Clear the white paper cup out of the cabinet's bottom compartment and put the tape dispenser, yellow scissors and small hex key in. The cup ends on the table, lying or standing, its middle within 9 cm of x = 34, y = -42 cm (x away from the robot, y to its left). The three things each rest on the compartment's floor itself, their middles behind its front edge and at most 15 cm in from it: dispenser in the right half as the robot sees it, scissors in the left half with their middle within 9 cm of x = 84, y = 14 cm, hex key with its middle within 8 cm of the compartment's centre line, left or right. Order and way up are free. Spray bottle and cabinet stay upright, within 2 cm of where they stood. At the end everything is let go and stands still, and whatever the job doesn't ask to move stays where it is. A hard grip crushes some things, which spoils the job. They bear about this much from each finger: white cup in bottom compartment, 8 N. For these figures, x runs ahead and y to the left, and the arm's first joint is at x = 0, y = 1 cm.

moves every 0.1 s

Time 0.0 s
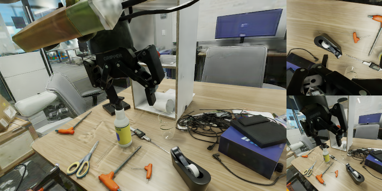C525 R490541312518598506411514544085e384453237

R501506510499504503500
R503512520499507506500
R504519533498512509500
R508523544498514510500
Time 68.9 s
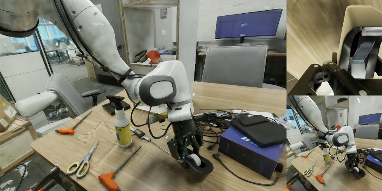C525 R531610335512595471585506553056e430478335

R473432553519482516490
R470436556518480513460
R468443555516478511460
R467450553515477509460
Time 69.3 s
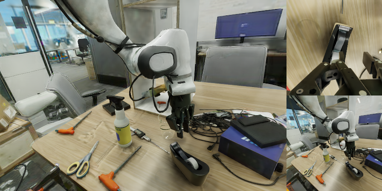C525 R527593353507599491572501569032e430464323

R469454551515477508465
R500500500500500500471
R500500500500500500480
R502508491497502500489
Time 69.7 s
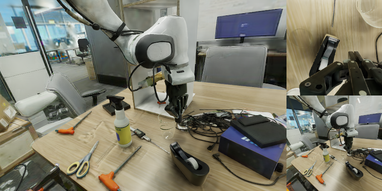C525 R526587360506600500566496575001e430459318

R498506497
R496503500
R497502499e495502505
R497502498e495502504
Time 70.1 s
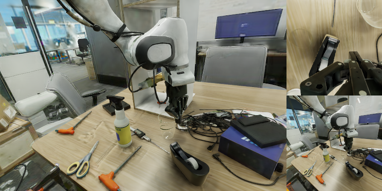C525 R526588361506600500566496575000e430460318

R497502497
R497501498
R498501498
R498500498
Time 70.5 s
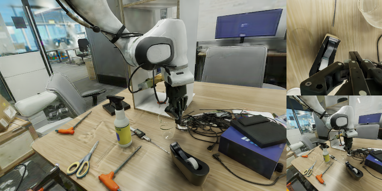C525 R526588360506600498565497576000e430460319

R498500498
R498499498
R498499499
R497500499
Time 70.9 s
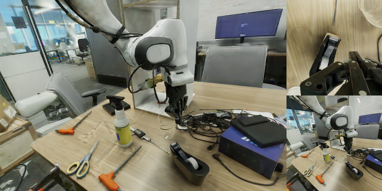C525 R526588360507600498565497576000e429460320

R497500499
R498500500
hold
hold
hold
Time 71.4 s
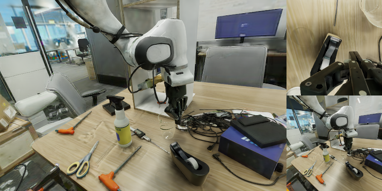C525 R525588360506600497565498576000e429460320

R501505494498504500540
R502512487496507499540
R505522477492512498540
R508531469489515497540
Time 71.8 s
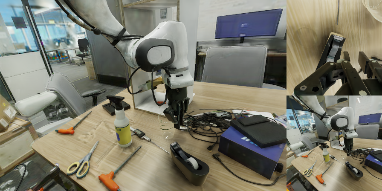C525 R525591356505600494571500570024e429462321

R508527474490512497540
R509526474489511495540
R509523476490511494540
R510520477490510493540
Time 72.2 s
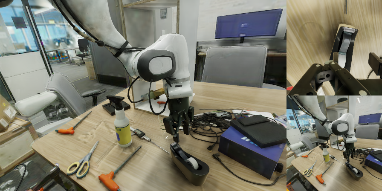C525 R526598348506599484579505561058e429467327

R509515482492508494531
R509512483492506492523
R509509484492505492515
R509507485493504491506
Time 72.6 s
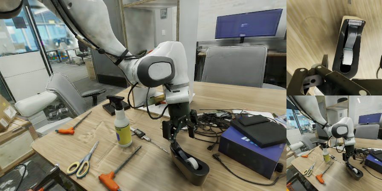C525 R527602344508597477584506554085e427471331

R508506486493503492500
R507505487494502492500
R507504487494501492500
R507503487494501492500
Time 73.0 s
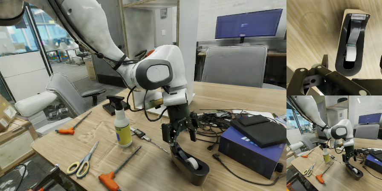C525 R527603341511595472586505551085e425473334

R507503487494501492500
R506502489496500493500
R506502492497499494500
R506501494498499495500
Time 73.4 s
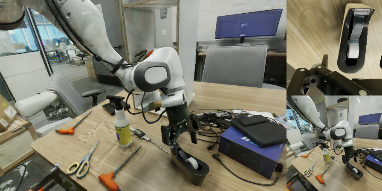C525 R528603339514594468587504549085e423475335

R506500496498498496500
R506500496499498496500
R505500497499498496500
R503501497499499497500
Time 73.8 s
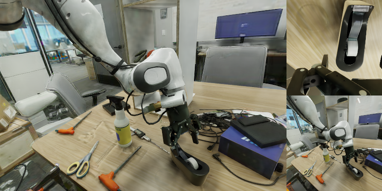C525 R529603338517593468587502550085e423475336

R501501498
hold
hold
hold
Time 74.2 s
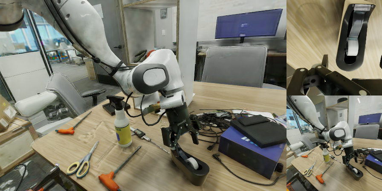C525 R529604338518593467586501550085e423476336

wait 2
R502508500501501501500
R503517500
R504527499
R504533499
R505531500503501501500
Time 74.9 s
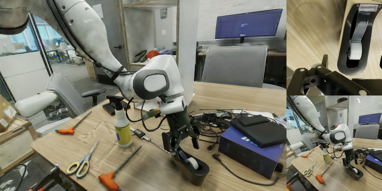C525 R529609336518592466586501550085e424478337

R505528502503501501500
R505524505503501501500
R505520506503501502500
R504518507503501502500
